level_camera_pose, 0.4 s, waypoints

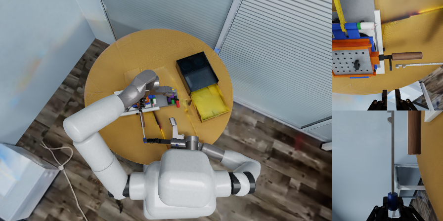R -112 1085 179, -100 0 6, 1 100 2, 18. L -142 989 362, -25 97 -4, 18 0 -98, 14. Camera 1227, 0 95 31, 100 0 0
R472771295400500506501600502018 L465747340475597496518500402014

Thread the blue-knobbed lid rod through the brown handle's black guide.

R471771295400500507500600501000 L464747340475597496518500402014
